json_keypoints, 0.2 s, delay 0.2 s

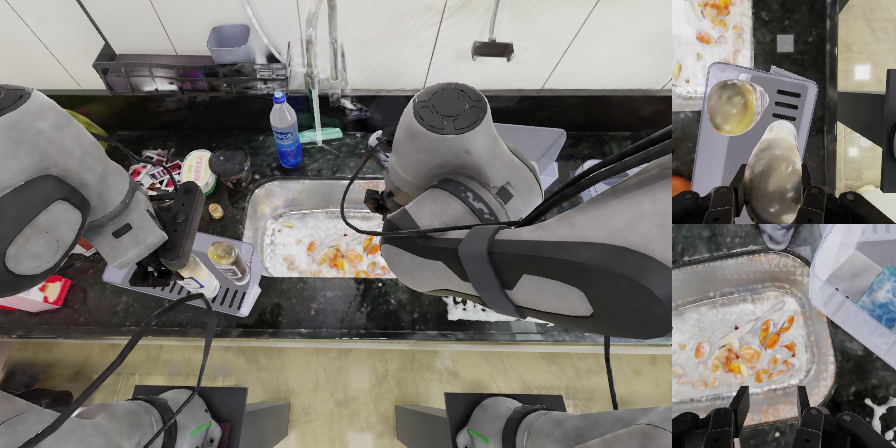R 391 -113 310, 21 -3 -98, -17 -99 -1, 44. L 269 286 342, -2 -2 -100, -100 2 2, 44. Camera 74 -3 863, 47 2 -88, 2 -100 -1
{"right": {"points": [365.3, -109.5, 426.8, 396.0, -81.7, 309.7, 385.1, -144.4, 309.3]}, "left": {"points": [271.5, 288.2, 461.6, 237.0, 286.6, 342.4, 300.7, 285.5, 341.0]}}

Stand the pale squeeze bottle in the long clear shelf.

{"right": {"points": [365.5, -109.5, 427.0, 396.2, -81.4, 309.9, 385.2, -144.6, 309.4]}, "left": {"points": [269.4, 293.0, 430.0, 257.9, 293.1, 310.0, 281.9, 292.7, 310.1]}}
